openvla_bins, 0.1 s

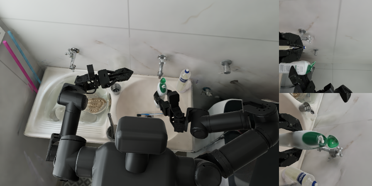R 116 -9 1133, -25 -57 78, 96 -25 13, 39. L -42 -103 1060, 96 -24 13, 27 89 -37, 0. Camera 1267, 2 -40 -92

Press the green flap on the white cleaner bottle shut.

120 123 131 128 128 128 56 128 128 128 128 128 128 0
